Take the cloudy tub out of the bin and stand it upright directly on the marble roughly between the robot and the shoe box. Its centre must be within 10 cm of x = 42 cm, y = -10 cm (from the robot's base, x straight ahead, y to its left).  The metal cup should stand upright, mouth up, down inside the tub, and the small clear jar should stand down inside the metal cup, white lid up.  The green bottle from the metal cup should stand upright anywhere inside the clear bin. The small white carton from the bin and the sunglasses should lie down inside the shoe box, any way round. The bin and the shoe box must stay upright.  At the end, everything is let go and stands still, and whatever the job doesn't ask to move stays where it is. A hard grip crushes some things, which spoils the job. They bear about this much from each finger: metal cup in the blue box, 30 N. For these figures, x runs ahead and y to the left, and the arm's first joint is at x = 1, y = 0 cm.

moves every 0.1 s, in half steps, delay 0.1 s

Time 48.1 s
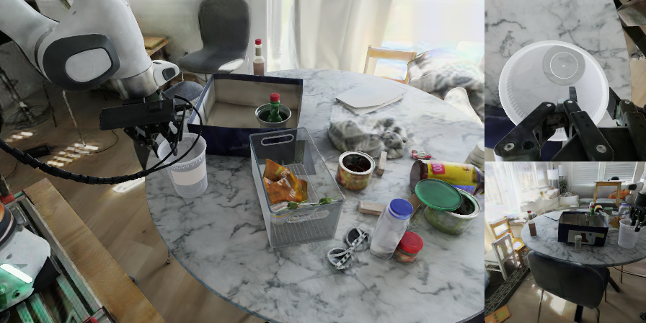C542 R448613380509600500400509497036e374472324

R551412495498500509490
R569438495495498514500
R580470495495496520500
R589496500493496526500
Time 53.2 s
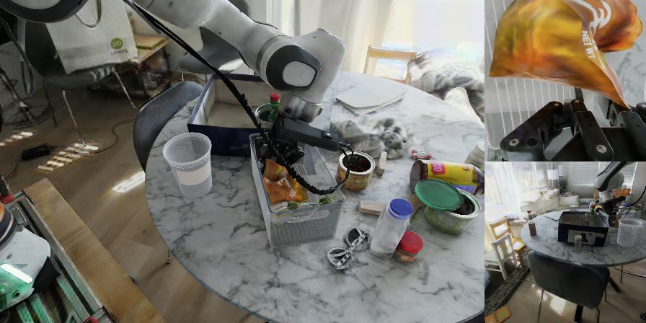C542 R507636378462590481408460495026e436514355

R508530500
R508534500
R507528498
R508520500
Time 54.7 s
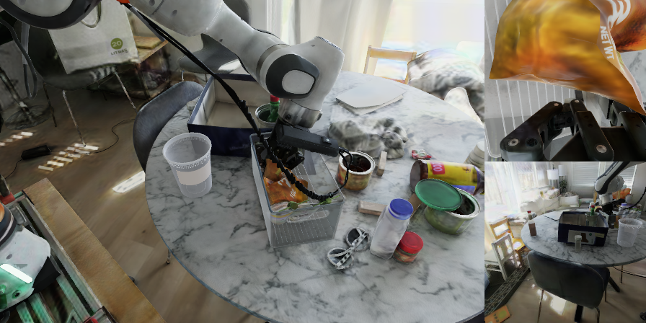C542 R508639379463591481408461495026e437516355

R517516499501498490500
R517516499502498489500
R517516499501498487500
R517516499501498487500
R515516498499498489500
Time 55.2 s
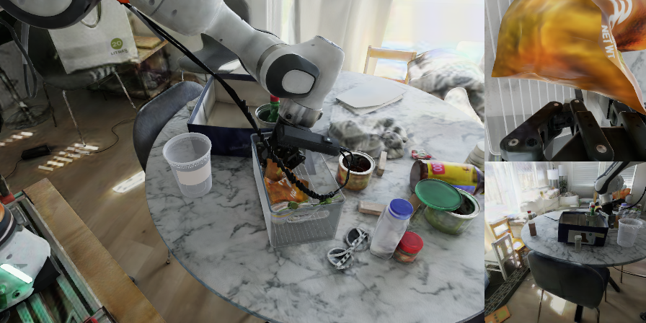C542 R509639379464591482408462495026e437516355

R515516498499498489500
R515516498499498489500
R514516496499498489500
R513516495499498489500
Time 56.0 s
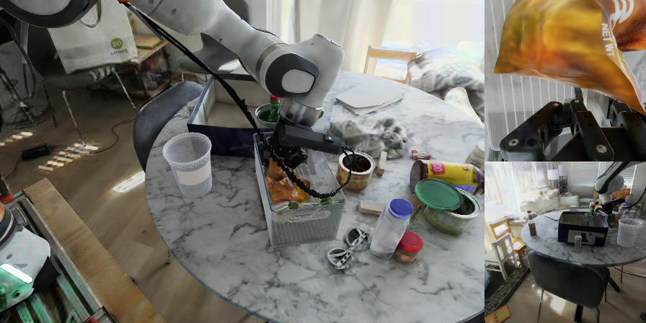C542 R511639379466592482407465494026e437516355

R511516494498500487500
R511516494498500487500
R511516494498500487500
R511516494497500489500
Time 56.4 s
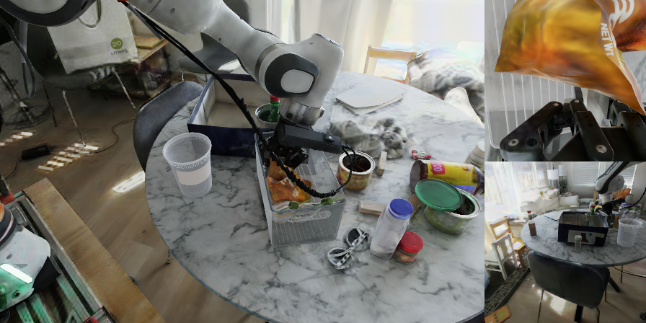C542 R511639380468593483406466494026e436515355

R510516495497500489500
R511516494497500489500
R511516494497500489500
R511516494497500489500
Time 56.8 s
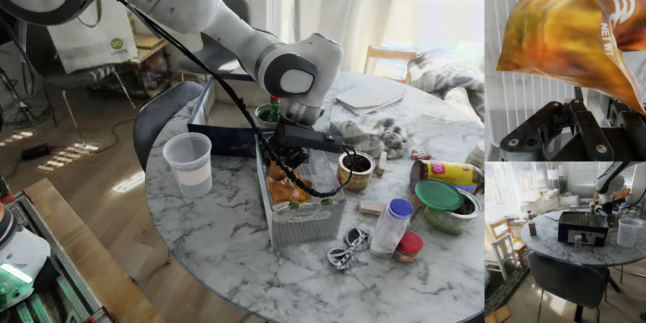C542 R512639380468593483406467494026e436515355

R511516494497500489500
R508516494497500489500
R508516494497500489500
R507516493497500489500
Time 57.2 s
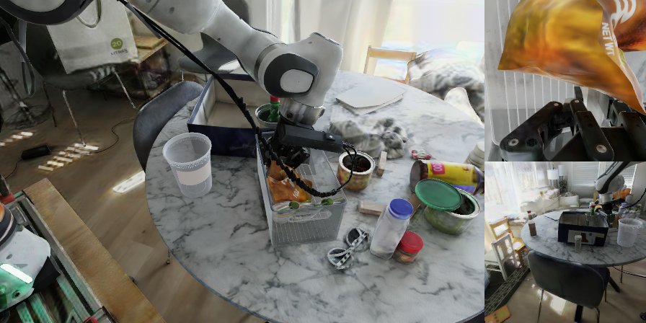C542 R512639380469594483405468494026e436515355

R507516493495500490500
R505516494495500490500
R504516493495500490500
R504516493495500490500
R504516493497500492500
R504516493497500492500
R504516493497500492500
R504516493497500492500
R504516493497500492500
R504516493497500492500
R505516494495500490500
R507516493497500489500
R508516494495500487500
R508516494496500486500
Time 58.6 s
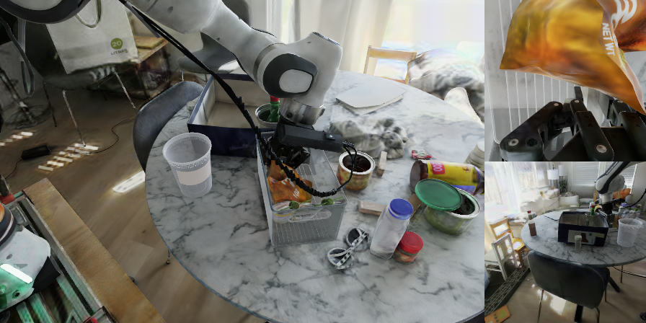C542 R513639380471594484405469494026e436514355

R508516494496500486500
R508516494496500486500
R508516494496500486500
R507516493496500486500
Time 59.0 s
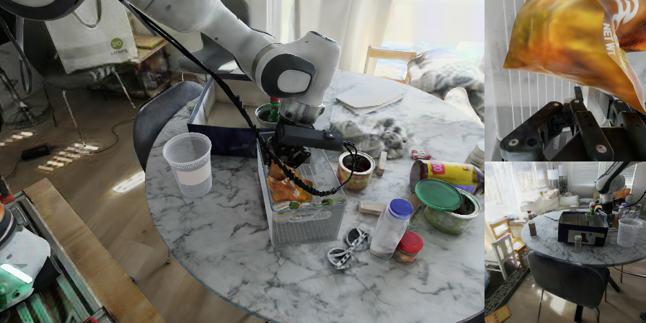C542 R514639380473595484404472493026e435513355

R507516493496500486500
R507516493494502486500
R505516494494502486500
R505516494495502487500
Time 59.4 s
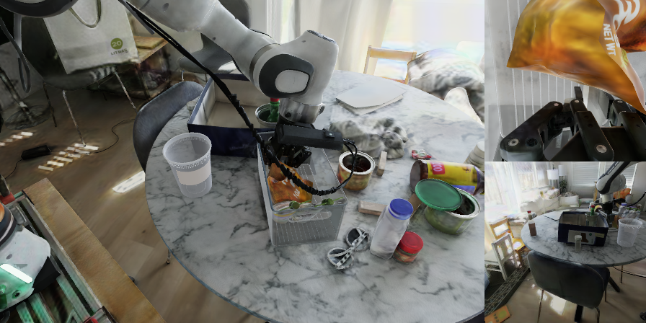C542 R515639380476596484404474493026e435512355

R505516494496500486500
R505516494496500486500
R505516494496500486500
R504516493495502487500
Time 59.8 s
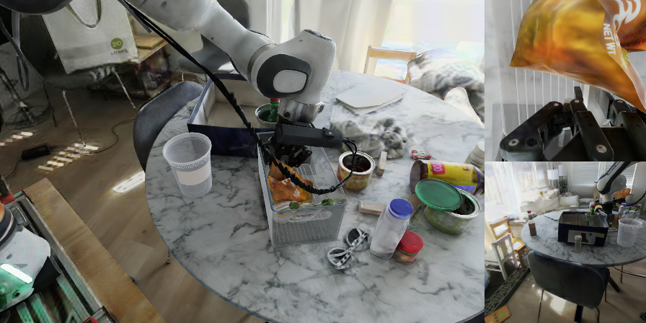C542 R515639380478596485403477493026e434511355

R504516493495502487500
R504516493495502487500
R504516493495500487500
R502516491494500489500
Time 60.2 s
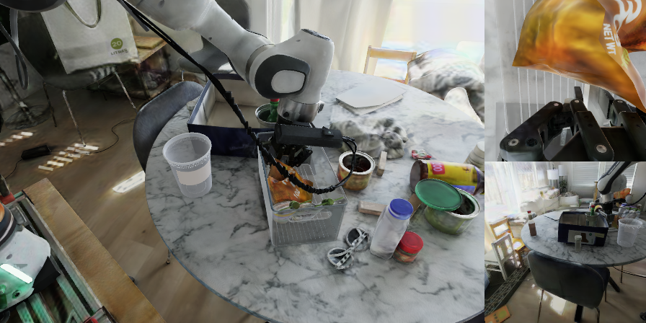C542 R516639380480597485403479493026e434511354

R501516493495500490500
R500516492495502490500
R500516492494502492500
R500516492494502492500
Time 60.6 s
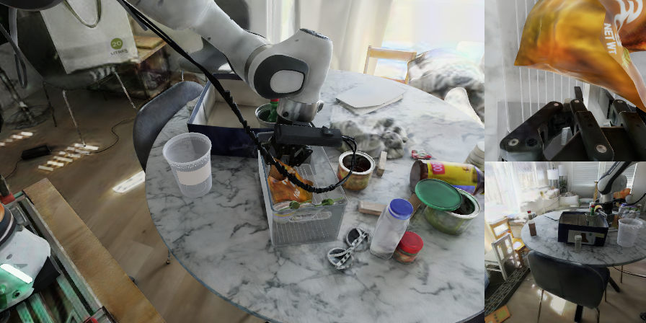C542 R516639380481597485402480493026e434510354

R500516492494500492500
R500516492494500492500
R500516492494500492500
R500516492495502493500
R500516492495502493500
R500516492495502493500
R500516492495502493500
R500506494497500494500
R500496497499500499500
R496492499
R493488499500498500500
R490488499
R484488499500496500500
R480488498500494500500
R476488497500492500500
R473488497500494503512
R471486496499496504512
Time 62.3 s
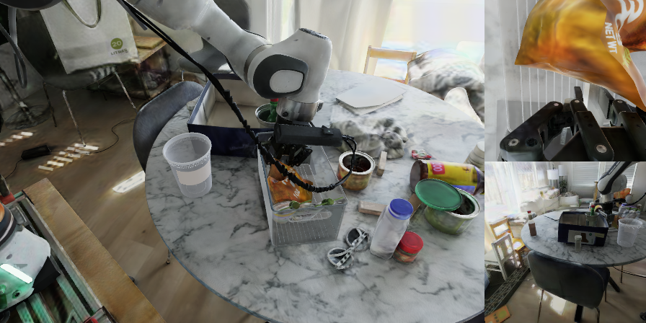C542 R516639380481597485402480491027e433510354

R470480494498498511510
R469472493497500521500
R470466494497502524500
R480466498497504524500
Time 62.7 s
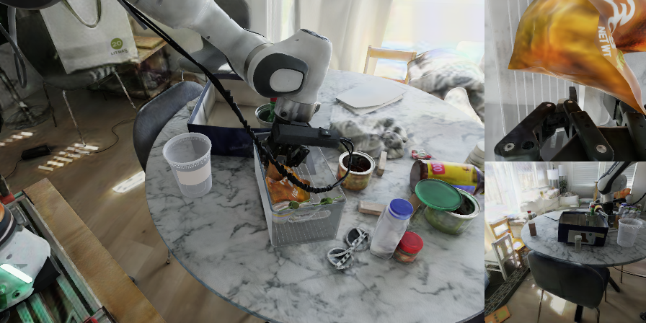C542 R512638379476596483404474492038e433510354

R490478502501502517500
R496490504502502510500
R499500504502500507500
R499500504
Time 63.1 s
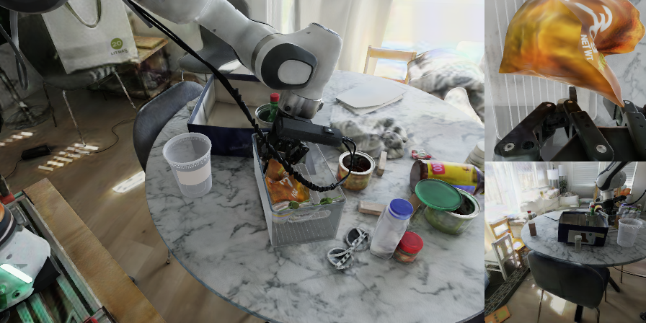C542 R511634379469593483406467493038e434511354

R497498506
R500496506
R500496506
R500496503
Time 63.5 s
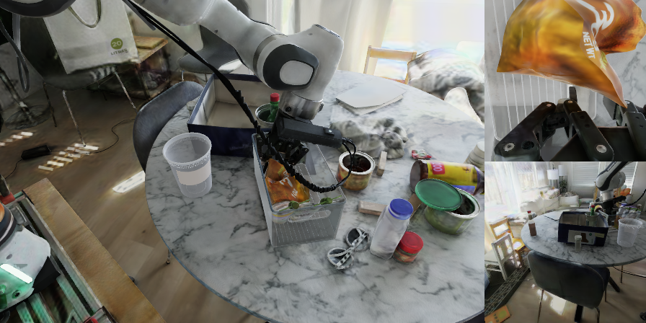C542 R510634379467593483406466493038e435512354

hold
hold
hold
hold
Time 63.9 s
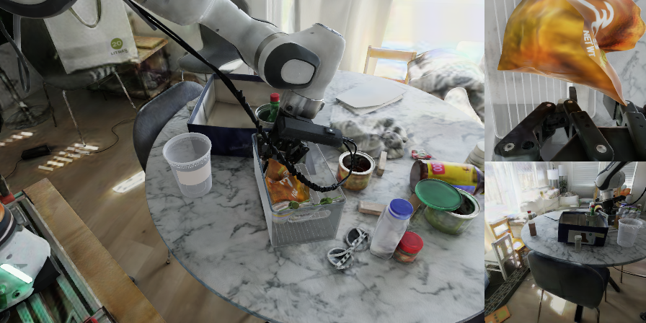C542 R510634379467593483407465493038e435512354

R501512501
R501522501
R503522503
R504524501
R506524503
R509522502
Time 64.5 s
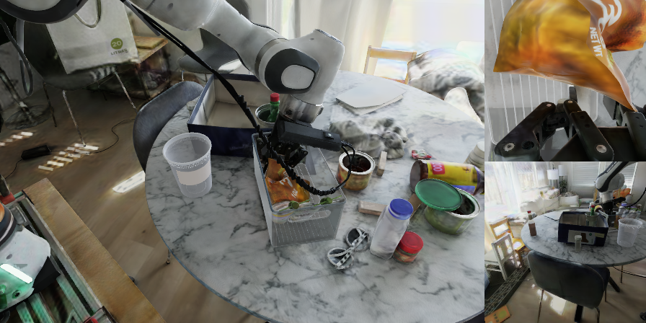C542 R510637379465592483407464493038e436514354

R509522502
R510522504
R510524504
R510520504503502494500
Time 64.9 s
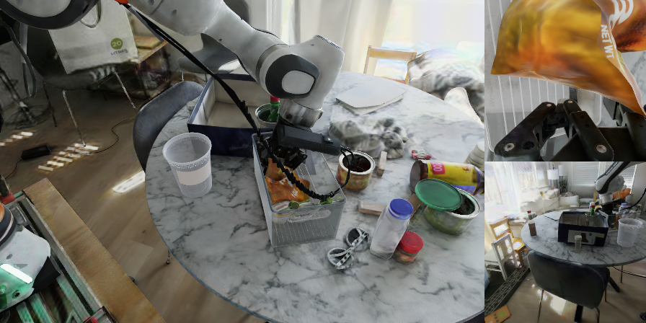C542 R510639379465592483407463493038e437515354

R510514504503502494500
R510514504503500494500
R510514504501500493500
R510514504501500493500
R509514502501500493462
